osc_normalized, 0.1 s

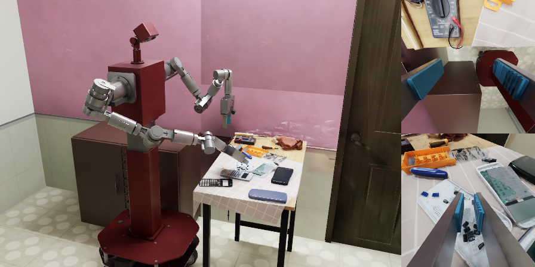R 551 88 35, 48 63 -62, 80 -60 1, 15. L 366 379 127, 0 -2 -100, -1 -100 2, 74. Camera 956 -1674 842, -32 88 -34, 94 35 0

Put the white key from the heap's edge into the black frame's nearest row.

[0.002, 0.001, -0.009, 0.000, 0.000, 0.000, 0.63, 0.000, 0.000, 0.000, 0.000, 0.000, 0.000, -1.00]
